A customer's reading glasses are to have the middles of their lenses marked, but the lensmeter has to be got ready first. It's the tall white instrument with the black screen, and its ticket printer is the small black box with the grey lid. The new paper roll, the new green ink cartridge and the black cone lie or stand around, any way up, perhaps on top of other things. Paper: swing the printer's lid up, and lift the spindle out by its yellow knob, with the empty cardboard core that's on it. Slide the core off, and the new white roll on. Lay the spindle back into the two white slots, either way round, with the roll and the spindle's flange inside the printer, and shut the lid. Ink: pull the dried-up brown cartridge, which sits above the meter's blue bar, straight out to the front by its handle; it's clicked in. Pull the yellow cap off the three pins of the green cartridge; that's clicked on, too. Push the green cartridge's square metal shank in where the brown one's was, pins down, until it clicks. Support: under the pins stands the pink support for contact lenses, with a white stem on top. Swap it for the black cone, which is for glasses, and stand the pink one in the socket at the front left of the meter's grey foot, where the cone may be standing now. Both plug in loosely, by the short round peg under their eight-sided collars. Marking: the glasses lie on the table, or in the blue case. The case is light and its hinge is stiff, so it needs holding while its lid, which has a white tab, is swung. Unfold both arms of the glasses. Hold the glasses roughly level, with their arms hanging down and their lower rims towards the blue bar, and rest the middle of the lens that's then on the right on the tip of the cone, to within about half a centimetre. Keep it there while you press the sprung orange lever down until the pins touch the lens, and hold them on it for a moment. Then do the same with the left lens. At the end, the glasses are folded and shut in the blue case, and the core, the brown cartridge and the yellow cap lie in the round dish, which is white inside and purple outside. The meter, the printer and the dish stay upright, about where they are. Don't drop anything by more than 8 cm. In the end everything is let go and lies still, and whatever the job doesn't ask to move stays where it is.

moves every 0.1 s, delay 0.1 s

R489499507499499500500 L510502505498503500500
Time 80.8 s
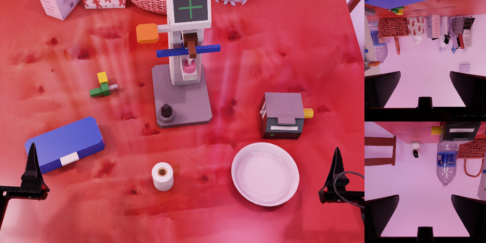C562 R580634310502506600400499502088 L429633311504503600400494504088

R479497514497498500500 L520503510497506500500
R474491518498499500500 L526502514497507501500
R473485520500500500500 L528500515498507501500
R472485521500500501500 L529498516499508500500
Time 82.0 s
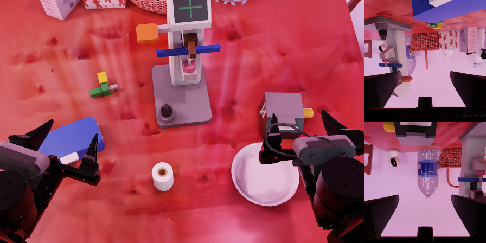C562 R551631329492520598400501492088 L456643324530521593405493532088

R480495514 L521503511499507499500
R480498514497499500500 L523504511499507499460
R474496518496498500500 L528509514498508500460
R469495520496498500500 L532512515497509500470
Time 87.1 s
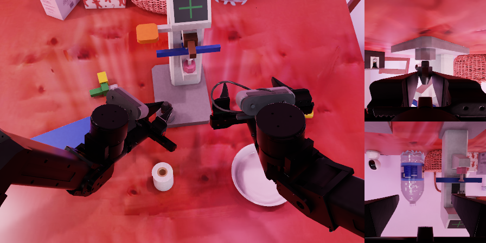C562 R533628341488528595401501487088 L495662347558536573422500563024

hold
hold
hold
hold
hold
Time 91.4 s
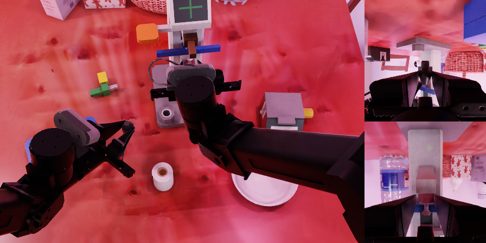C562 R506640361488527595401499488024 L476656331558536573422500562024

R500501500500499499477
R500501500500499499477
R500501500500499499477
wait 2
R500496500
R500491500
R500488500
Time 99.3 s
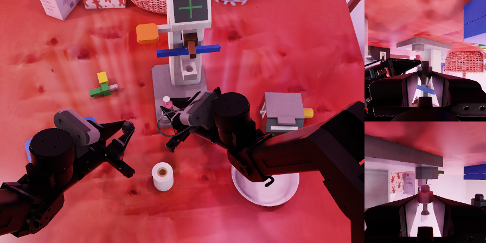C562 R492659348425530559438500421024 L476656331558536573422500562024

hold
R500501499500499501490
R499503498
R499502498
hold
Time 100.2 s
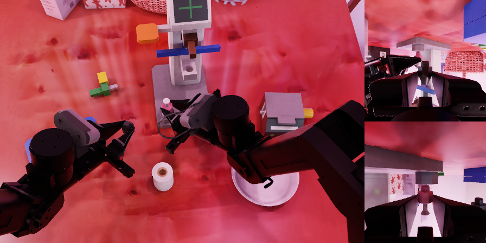C562 R492662348425530559438500421024 L476656331558536573422500562024

R500506499
R500508499
R500506499
R500503499
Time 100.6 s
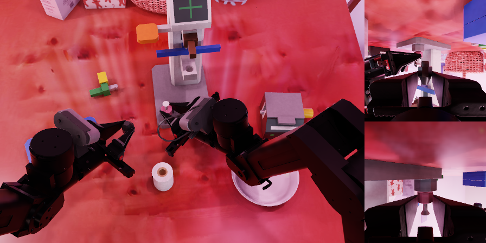C562 R492664348425529559438500421024 L476656331558536573422500562024

hold
hold
hold
R501501500500500500519
R501500500500500500519
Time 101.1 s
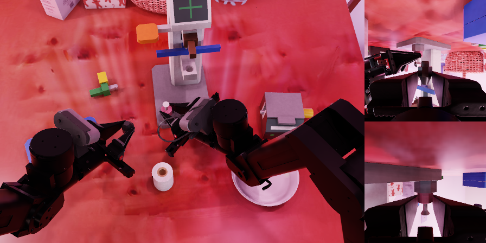C562 R492664348425529559438500421025 L476656331558536573422500562024

R500500500500500500516
R500501499
hold
hold
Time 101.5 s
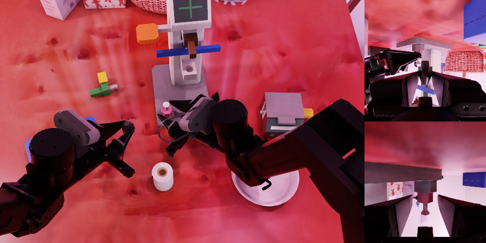C562 R492664348425529559438500421041 L476656331558536573422500562024

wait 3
R508498495 L508495505500494500490
R516495489 L516490511500488500490
R524488485 L519487515500483500490
R528483483 L517489515499481500490
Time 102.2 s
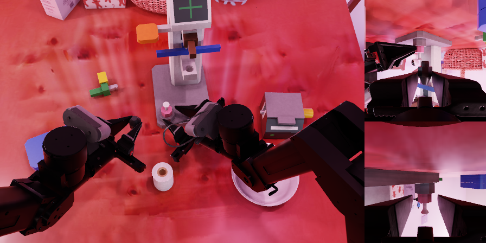C562 R498664344425531559438499422041 L482652334551534579416499554024

R525485486 L513492512498483501490
R526485487 L511493511498484501490
R529484487 L512493512498484500490
R532482488 L514493512499484500490
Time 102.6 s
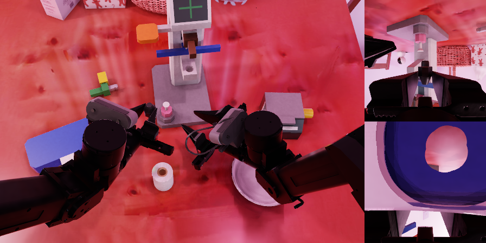C562 R509659338425529560437499422041 L489647339535535587407500537024

R532484487 L515492512499484500490
R532485486 L515491512499483501490
R527488487 L513492511499484501490
R522490490 L516491512498482501490
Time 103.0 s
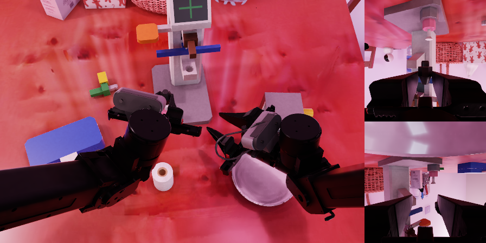C562 R521653334425528560437499422041 L497642343519535592402500520024

R519492490 L519489515498479501490
R511494494 L520489516499479501490
R503497496 L515493516499481502490
R500498498 L507498511499486502490
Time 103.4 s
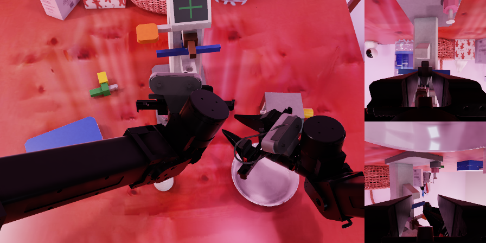C562 R526652332425529560438499422041 L506637350498536593400501497024

R500498499 L500501512499491502490
R500498499 L497503514499494502490
R500498499 L497503515499496501490
R500498499 L496504512500497501490
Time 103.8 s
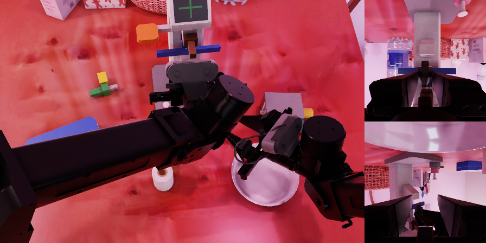C562 R526652332425529559438499422042 L508636355490536593401500490024

R499498499 L497504510
R500497499 L499504509
R500498499 L499503509
R500498499 L498503509
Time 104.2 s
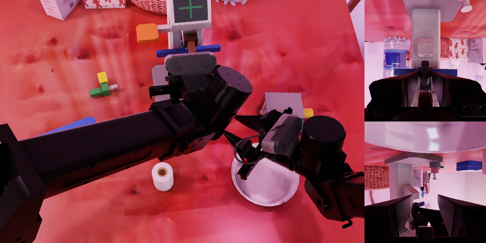C562 R526652332425529559438499422042 L507636358489536593401501488024

R499497499 L498504509
R499498499 L499504507
R500498499 L500504504
R500497499 L500503502
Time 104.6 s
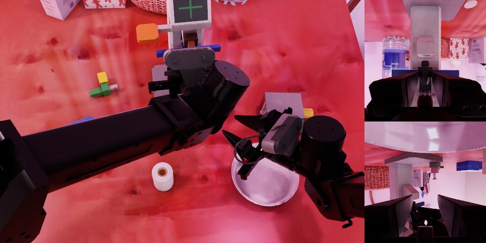C562 R526652332425529559438499422042 L507637360489536593401501488024

R499497499 L499503501
R499498499 L499503501
R500498499 L499502501
R500498499 L499502501
R499497499 L499502501
R499497499 L500502501
R500498499 L500502501
R500498499
R499498499
R499498499
R499497499
R500497499
R500498499
R499498499
R499497499 L499504499499499501490
R499498499 L499507499
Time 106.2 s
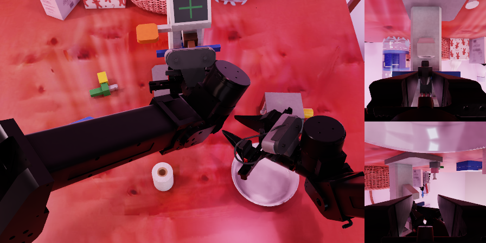C562 R526652332425529559438499422042 L507638361489536592401499488024

R500498499 L499507499498500501490
R500498499 L499507499
R499497499 L500509499
R499497499 L500510499
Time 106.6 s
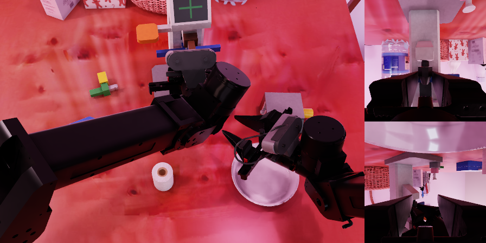C562 R526652332425529559438499422042 L506640361488538592401497488024

R499498499 L501508500
R499498499 L500505500
R500497499 L500503499
R500497499
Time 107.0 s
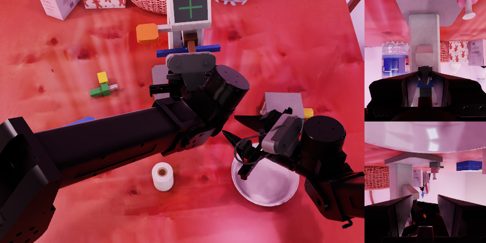C562 R526652332425529559438499422042 L506641361488538592401497488024

R499498499
R499498499
R499498499
R500498499
R500498499
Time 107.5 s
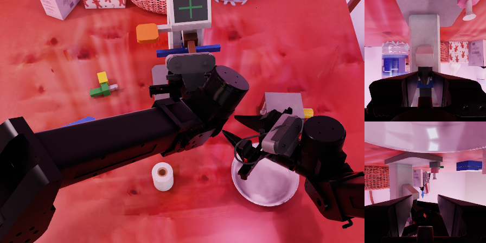C562 R526652332425529559438499422042 L506641361488538592401498488024

R499498499
R499497499
R499497499
R500498499
R500498499
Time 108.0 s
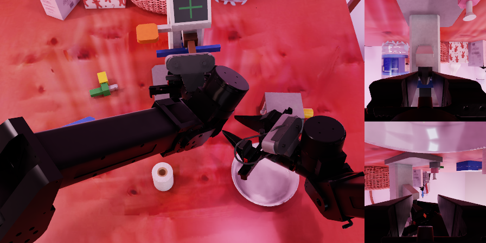C562 R526652332425529559438499422042 L506641361488538592401499488024

R505499500502499493500 L500501500500500500519
R510500501503499486500 L500501500500500500519
R514501503504500482500 L500501500500500500516
R516503503505500480500 L501498501
R516504502505500479500 L502494492
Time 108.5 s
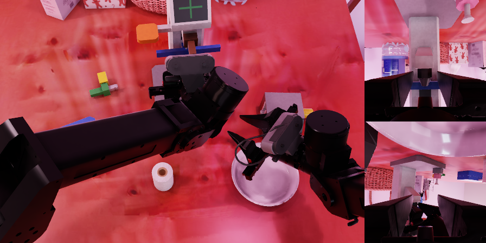C562 R530653332431541560439513422042 L506642360488538592401498488042

R516503503505500479500 L504491483
R516502503505500480500 L502489471500501500500
R515501502505500482500 L500489464499503500500
R511499502504500486500 L498491471499503500500
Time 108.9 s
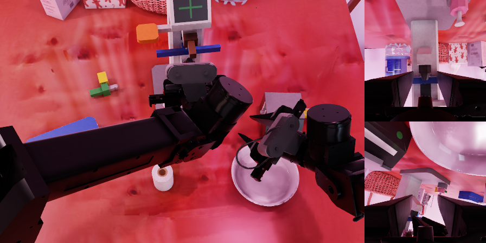C562 R535655332443554563444531423042 L507640350491540591400497491042

R510499503504500486500 L493497473498507500500
R512498503504500485500 L489504470495511500500
R510497502504500487500 L492503476496511500500
R510498502504499487500 L494502475496512499500
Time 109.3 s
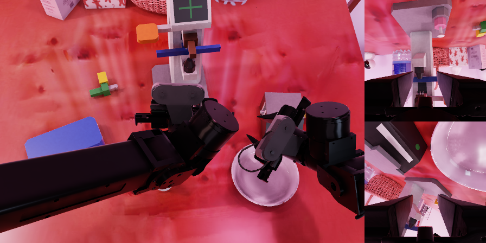C562 R539656333454561565451543424042 L502641340500545589400496502042

R511498503504499485500 L493504471495514500500
R510497503504500488500 L494502476496512500500
R510497503504500487485 L495502475496513500500
R511497503505500485485 L492504470495514500500
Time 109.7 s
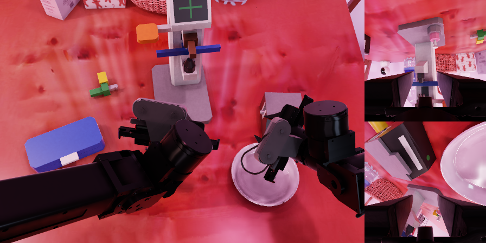C562 R543657333464565567459553426036 L498644329513552584402496518042

R510496503504500487490 L494502475496512500500
R510496503504500487500 L494503474496512500500
R511496503504500486500 L491506470495514501500
R510496503504499488500 L493504474496513501500
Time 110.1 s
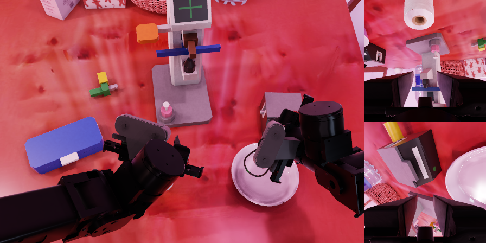C562 R547658333477569569469562428026 L494646318526558577406497534042

R510496503504499488500 L494503476496512501500
R509496503504500489500 L494503476496511500500
R508496503504500489500 L494502478496510500500
R506496502503500492500 L496501484497508500500
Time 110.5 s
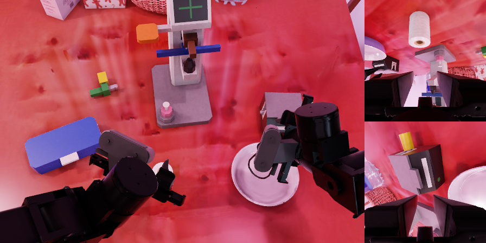C562 R551659334487569571479568430026 L491649309536563569412499547042

R507496502503500491500 L497500487498507500500
R507497502502500490500 L498500488499506500500
R507498502502500491500 L498499490499505500500
R506498501502499492500 L499499492499504500500
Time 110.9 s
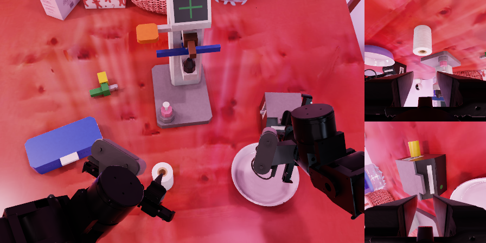C562 R553659334495568573487572432026 L489650304540566564415500553042

R504496502502499494500 L499498495500504500500
R505497502502500493500 L500498498
R506498502503500492500 L502497500
R508498502503500490500 L502496501
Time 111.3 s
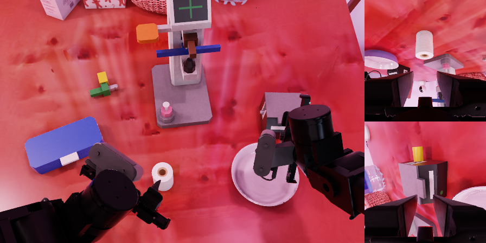C562 R555659334501567574494574433026 L488650302541567562417500556042

R505498501502500493500 L502495501
R502498501501499497500 L502495501
R500498501 L502496501
R500498500 L502495502
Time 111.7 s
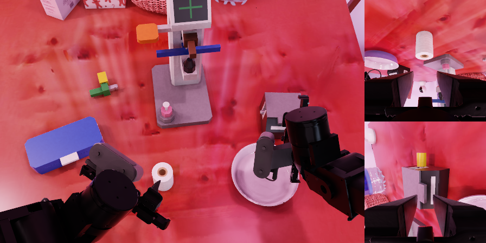C562 R557659335505566575499575434026 L488651302541567562417500556042

R499498500 L502495502
R499498500 L502495502
R499497501 L502495502
R499497501 L502495502
R499497501 L502495501
R499498500 L502495501
R499498500 L502496502
R498498500 L501497502
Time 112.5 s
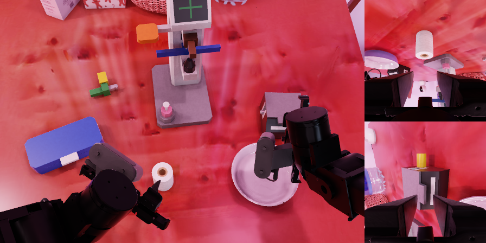C562 R557659335505566575499575434026 L488650302542566562417500556042

R498497501 L501497502
R498497500 L502497501
R499498500 L502497501
R499498500 L501497501
R498498500 L501497501
R498498500 L501497501
R499498500 L501497501
R499498501 L501497501
R498498500 L501497501
R498498500 L501498501
R499498500 L501498501
R499498500 L501498501
R498498500
R498498500
R498497500
R499497500
R499498500
R498498500
R498498500
R499498500
R499498500
R498498500
R498498500
R499498500
R499498500
R498498500
R498498500
R499498500
R499498500
R498498500
R499498500
R499498500
R499501507
R499504513
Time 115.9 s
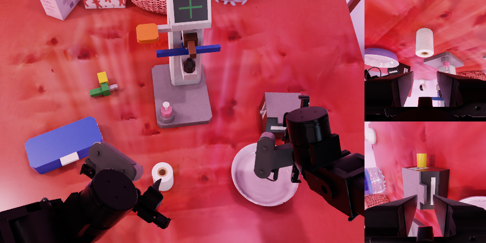C562 R557660335505566575499575434026 L489649302542566562417500556042

R498502516
R497498517
R498486512504499501500
R498476507506499501500
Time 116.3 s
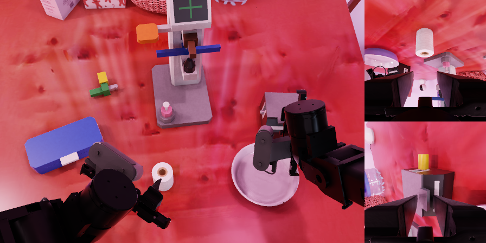C562 R557661340506566575499575434026 L489649302542566562417500556042

R498467509508498502500
R498463513509498502500
R499463520510498502500
R499466524509497502500
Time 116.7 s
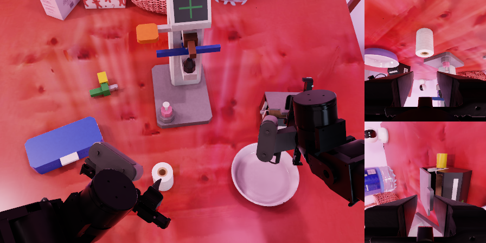C562 R557650344503559581499581441026 L489649302542566562417500556042

R499474526509497503500
R498481524508498503500
R498485521507498503500
R498487514505499502500
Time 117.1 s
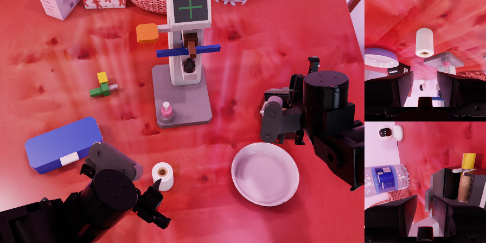C562 R558644352500552585498585448026 L489649302542566562417500556042

R498490513505499502500
R498492513504499502500
R498492513504499502500
R498492510504499502500
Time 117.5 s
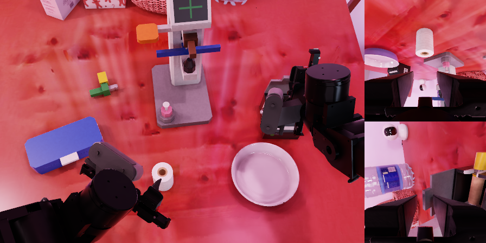C562 R558643355499549587497587451026 L489649302542566562417500556042

R498493509504499501500
R498493510504499501500
R499493511504499502500
R499493510503499502500
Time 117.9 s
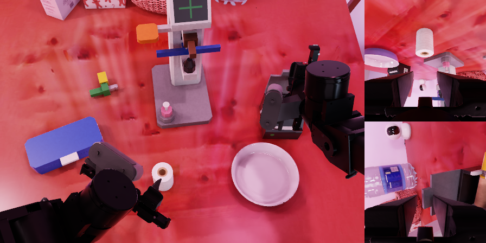C562 R558643358499547588496588453026 L489649302542566562417500556042

R498493506503499501500
R498494504
R499495503
R499496502
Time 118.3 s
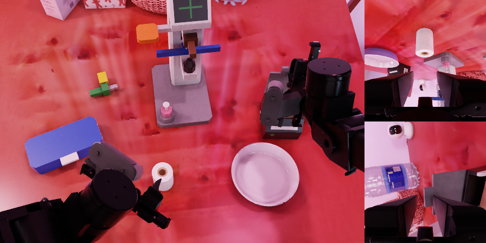C562 R558642359498545589496589455026 L489649302542566562417500556042

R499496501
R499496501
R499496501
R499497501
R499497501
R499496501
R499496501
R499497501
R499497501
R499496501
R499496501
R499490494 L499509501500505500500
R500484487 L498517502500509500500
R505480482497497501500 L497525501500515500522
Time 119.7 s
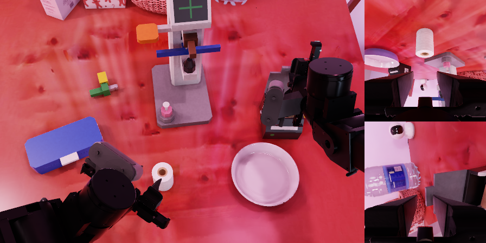C562 R558639358498544590496590456026 L488652303545566560420500559042

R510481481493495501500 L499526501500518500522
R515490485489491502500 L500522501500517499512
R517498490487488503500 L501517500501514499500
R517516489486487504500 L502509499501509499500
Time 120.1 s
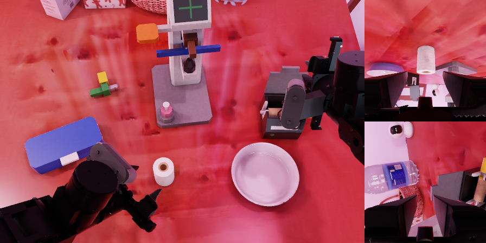C562 R564635352490554584497584445026 L487661304555566551431501573063

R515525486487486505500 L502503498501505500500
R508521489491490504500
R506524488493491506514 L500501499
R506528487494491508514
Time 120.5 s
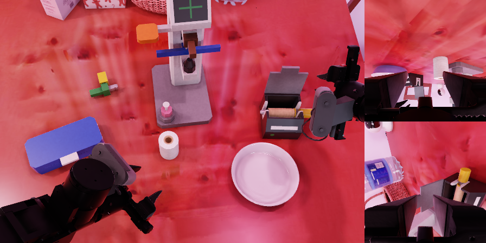C562 R569643348477563574499576435031 L487661304557565550434500575063

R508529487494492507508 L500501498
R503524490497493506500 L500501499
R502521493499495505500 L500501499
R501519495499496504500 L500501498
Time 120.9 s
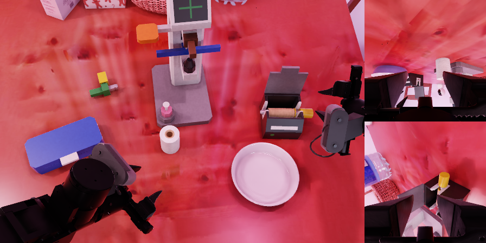C562 R573654344467565568498572431039 L487661304557565550434500575063

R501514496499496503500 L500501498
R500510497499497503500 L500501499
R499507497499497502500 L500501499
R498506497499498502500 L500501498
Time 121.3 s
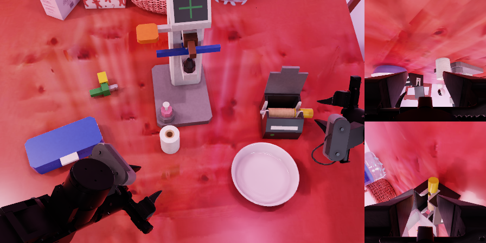C562 R574659343464565567498571430039 L487661304557565550434500575063

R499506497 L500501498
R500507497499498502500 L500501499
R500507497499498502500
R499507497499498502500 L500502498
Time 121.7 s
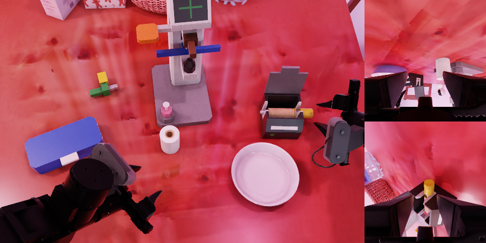C562 R574662343463565566498570429039 L487661304557565550434500575063

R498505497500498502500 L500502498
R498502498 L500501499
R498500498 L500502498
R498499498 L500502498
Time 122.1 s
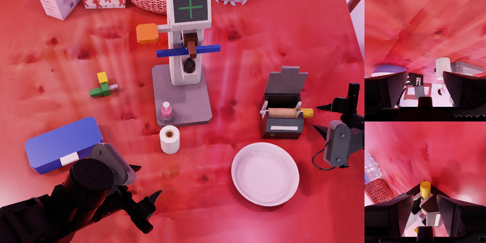C562 R574663342462565566498571429039 L487661304557565550434500575063

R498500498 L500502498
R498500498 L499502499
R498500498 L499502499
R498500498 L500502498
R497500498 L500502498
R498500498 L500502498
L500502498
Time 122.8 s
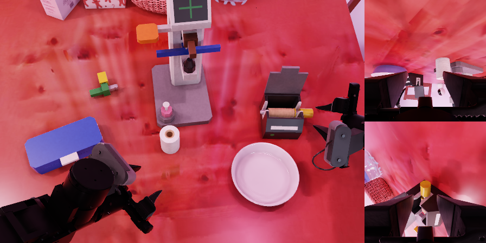C562 R574663342461565566498571429039 L487661304557565550434500575063

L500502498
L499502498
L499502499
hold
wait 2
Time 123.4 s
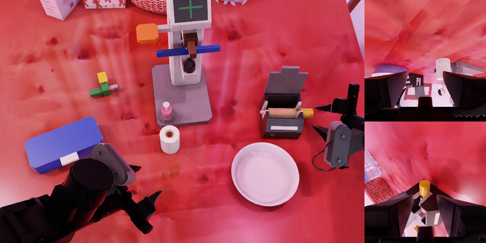C562 R574663342461565565498570429039 L487662304557565550434500575063

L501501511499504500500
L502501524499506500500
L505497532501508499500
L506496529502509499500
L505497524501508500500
